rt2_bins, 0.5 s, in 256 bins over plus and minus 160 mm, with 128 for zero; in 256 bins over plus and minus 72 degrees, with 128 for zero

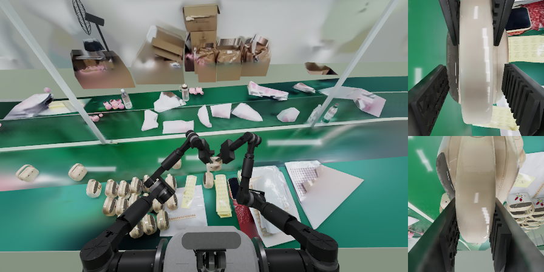R 594 -71 259, 0 57 -82, -100 0 0, 20. L 594 -25 257, -1 -42 -91, -100 -1 1, 45. Camera -42 9 1266, 64 1 -77, -1 -100 -2

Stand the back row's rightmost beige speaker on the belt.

0 135 114 125 127 128 126 255 127 138 136 128 128 127 69
